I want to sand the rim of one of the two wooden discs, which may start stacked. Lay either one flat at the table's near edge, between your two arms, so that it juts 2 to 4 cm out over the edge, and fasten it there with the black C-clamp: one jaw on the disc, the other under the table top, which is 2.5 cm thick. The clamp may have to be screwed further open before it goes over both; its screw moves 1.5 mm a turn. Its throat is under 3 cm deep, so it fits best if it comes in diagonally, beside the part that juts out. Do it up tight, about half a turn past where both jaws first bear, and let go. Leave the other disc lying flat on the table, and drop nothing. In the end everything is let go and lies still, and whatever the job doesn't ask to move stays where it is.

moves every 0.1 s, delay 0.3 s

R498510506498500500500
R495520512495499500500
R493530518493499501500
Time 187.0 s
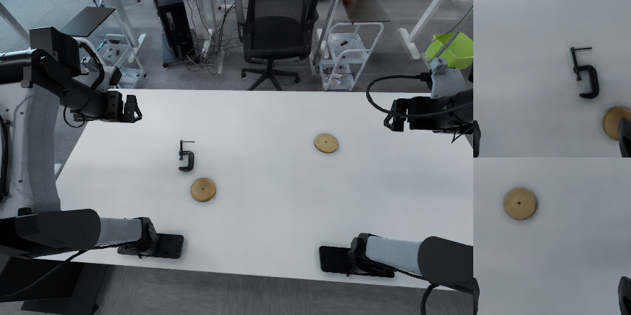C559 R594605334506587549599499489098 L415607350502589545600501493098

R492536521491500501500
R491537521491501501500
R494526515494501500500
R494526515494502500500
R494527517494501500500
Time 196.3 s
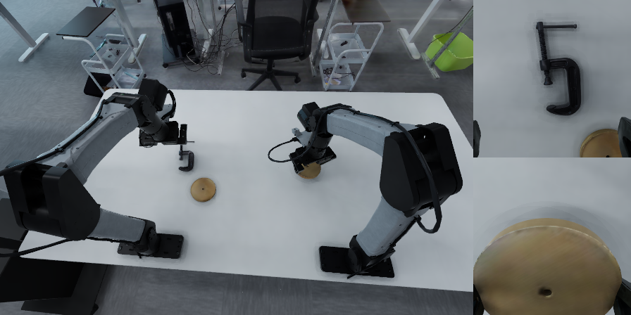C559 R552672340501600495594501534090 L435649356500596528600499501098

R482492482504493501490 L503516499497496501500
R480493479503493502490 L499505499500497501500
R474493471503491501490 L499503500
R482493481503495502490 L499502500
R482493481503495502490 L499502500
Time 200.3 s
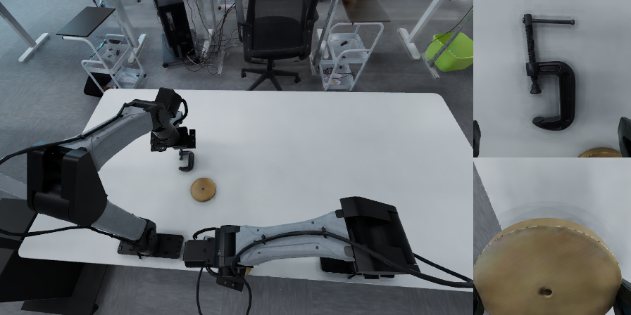C559 R490673265503600500527499596090 L439659357498597524600500505098

R492495500
R492495500
R492495500
R492495500
R494496500
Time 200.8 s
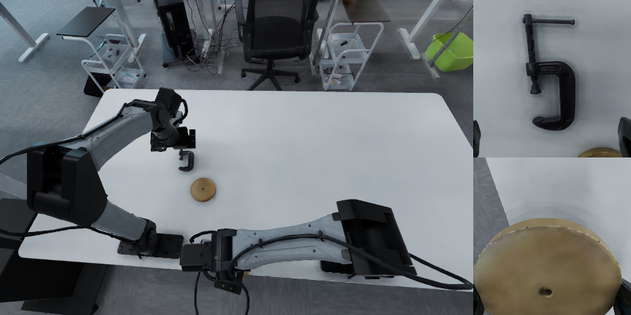C559 R489673264503600500525499597090 L439659357498597524600500505098

R497498500
hold
hold
hold
R500511496 L503507498500499500487
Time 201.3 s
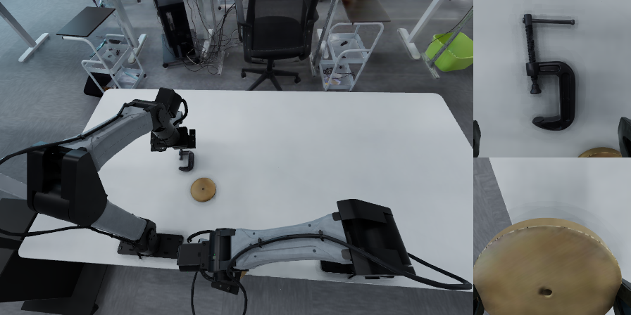C559 R487672264502600500526500597090 L439659357498597524600500505098

R501522491 L506515497500499500487
R504528492 L510527493499498500467
R511529495500500497490 L511532491498497500473
R512523499500500497490 L508528491498496501486
R510515500 L504524493499495501484
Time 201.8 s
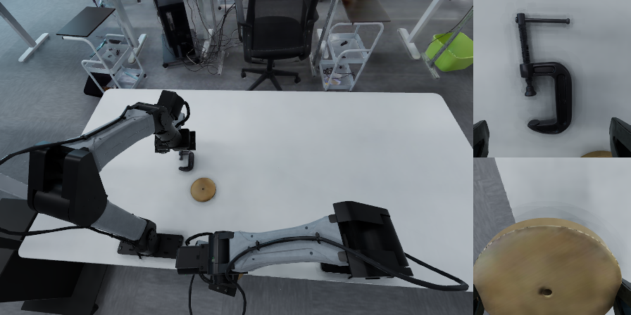C559 R485674262499600500526501597090 L441662357499597525600500504079

R510510500 L502521496500495501485
R509508500 L501520496499496501493
R509508500 L500516496499496502500
R509507500 L499513498500497501500
R509507500 L498511500500497501500
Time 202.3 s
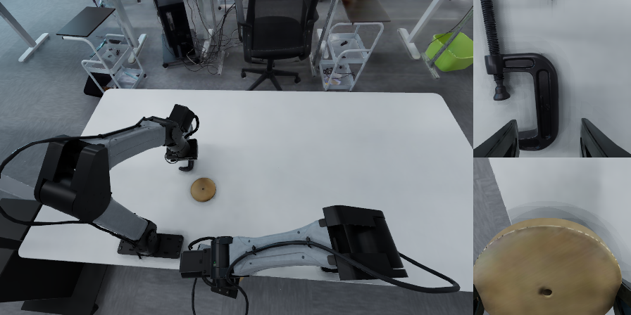C559 R485679261499600500526501597090 L445673354500597524600499505044

R507505500 L497511500499497502500
R503503499 L496510499499497502500
L497510500
L497508500
L497507500
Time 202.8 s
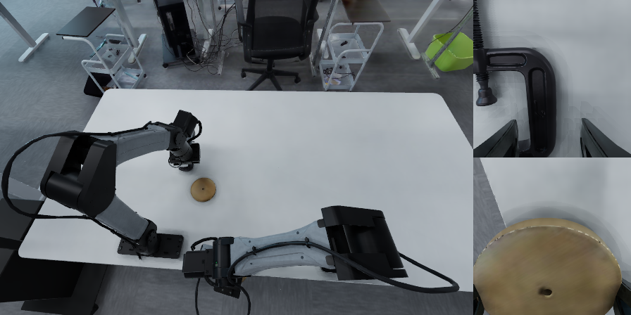C559 R487681262501600500526500597090 L445678354499597524600499506044

L497506500
L497504500
L497503499
L497501500
L497501500
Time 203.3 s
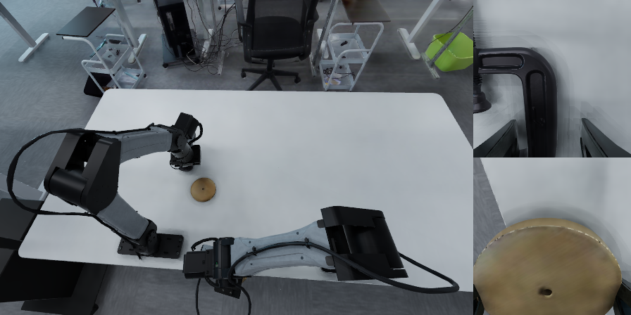C559 R488681261502600500526500597090 L445680354499597523600499506044

L497501501
L497501501
L497501500
hold
hold
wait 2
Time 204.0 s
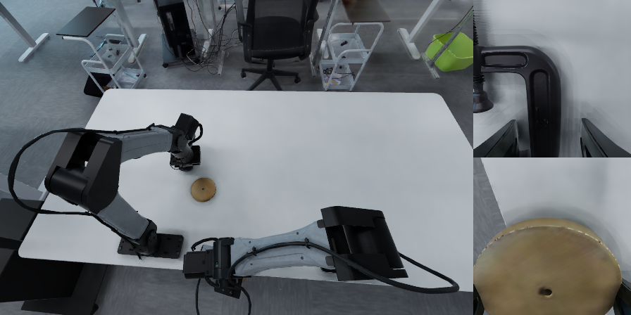C559 R487681261502600500526500597090 L445681354498597523600500508044

hold
R500500500500500500514 L500500500500500499460
R500500500500500500509 L500500500500500499460
R500500500500500500507 L500500500500501500479
L501500500500501500480
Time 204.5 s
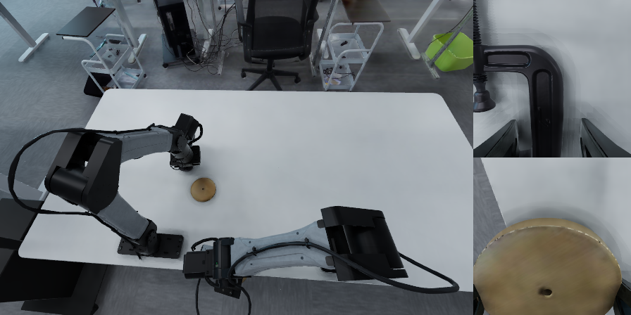C559 R487681261502600500526500597090 L445681353497597523600501508033

L500500500500501500480
L500500500500500500480
R500494501 L500488500
R500489501 L501477500
R499473500 L504462498502502498490
R496457500 L510448501507503496490
R489448502502496505500 L520446499514509491490
R486445503504491507500 L527451494517514487490
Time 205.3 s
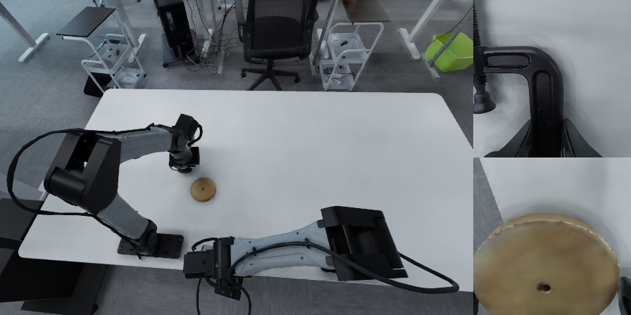C559 R489681261504600500526499597098 L443680350495598518600503508020

R490451506508484506495 L529463481516517486490
R493458509511479505495 L528475470513518487490
R495463511513476504494 L529480467512519487490
R495463513513475504500 L529479467513519486490
R495463514514474504495 L529478468513519486490
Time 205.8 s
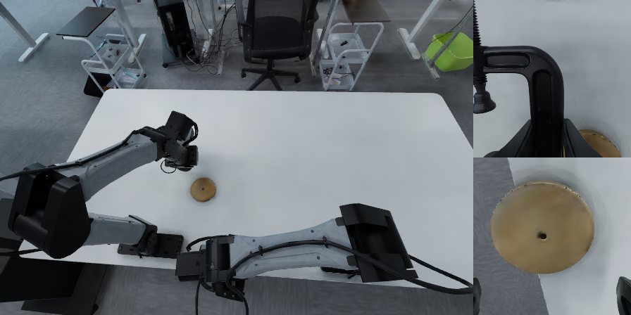C559 R491668262509600504518495598095 L449665344509594532600492496020

R496462514514474504500 L529477467513519486490
R496462514514474503495 L529478468513519487490
R497462514514474503500 L528478467513519487490
R497462514514474503494 L528478467513518487490
R498462514515474503500 L527478466512518486490
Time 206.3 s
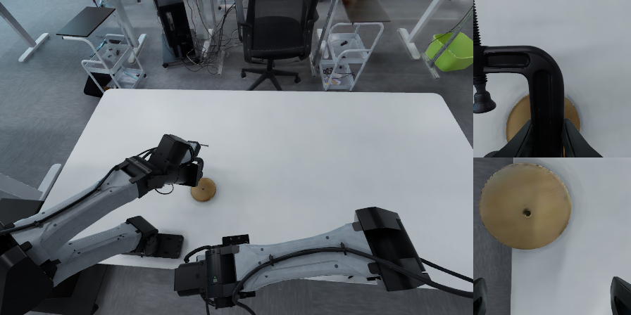C559 R493660264509598520488481597087 L459659330532585542593480470020

R499462514515474502495 L526478467512517486490
R500463515515474501500 L524478468512515486490
R502465515515474500495 L523478469512514487490
R503466515515474499500 L522478470513513487490
R506467515516474498494 L521479471513512487490
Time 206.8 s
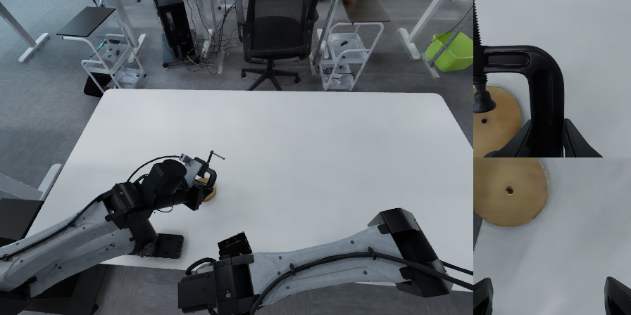C559 R494651267501593536459467585078 L470653314558570542576472441020

R508469515516474497500 L520478472513511487490
R508470515517474497495 L519477473512510487490
R508470515517474497500 L518477473513510487490
R506470515517474497495 L518478473513510487490
R506470514516475497500 L518478474513511487490
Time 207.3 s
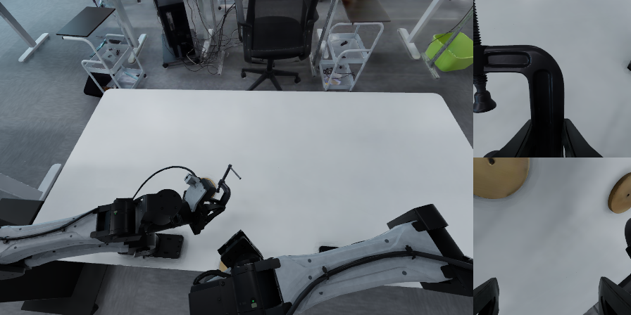C559 R495642271489587549435457562070 L481647298579552533552472419020

R505476511513482498500 L511484486510506492490
R505478511512483498500 L510488487510506494490
R504480510512484498500 L511488485510506493490
R505480510511484498500 L512486482510508493490
R505482508509488498500 L507490489508505496490
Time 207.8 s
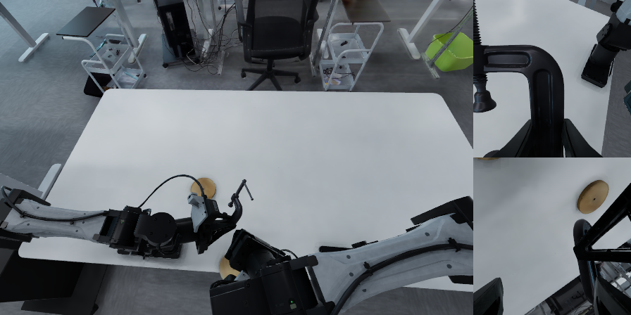C559 R497635274477579556419452535065 L489640286591534523532475409020

R505481508510487498493 L503492496506502498490
R505481509511486498493 L501492499504501498490
R506480509511485498500 L501491500503500497490
R506482508509489499500 L501491500502500497490
R505484507508490498500 L501492500502500497490
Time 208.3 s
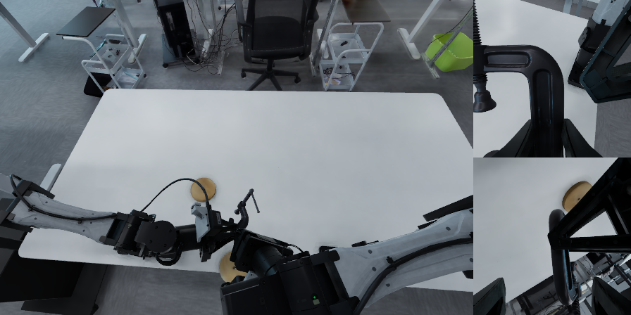C559 R498631275469575559414452516060 L492639281594528518524481405020

R504486507508490498500 L501492500
R505485507509490499500 L500494500
R506484508509489499500 L500495500
R506485508509491499500 L500495500
R505488507507493499500 L500496500
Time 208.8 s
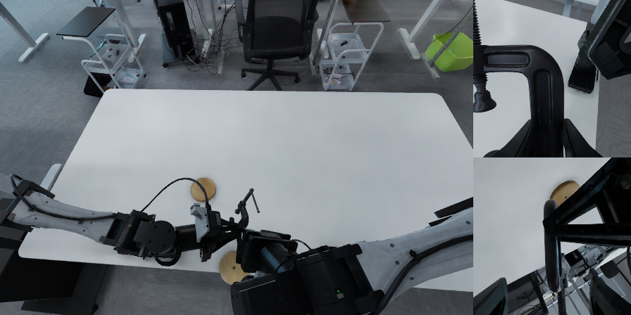C559 R499627277462571559412452500058 L492638281595526519524483404020

R504491507505496499500 L500496500
R503492506504498500500 L500497500
R503493506503500500500 L500498499
R503493506
R503493506
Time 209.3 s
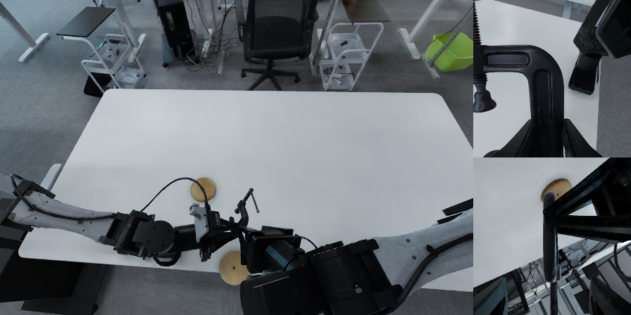C559 R499624277457569559412454489058 L492637281595525519524483404020

R503493504
R503494504
R502496503
R500498501
R500498501
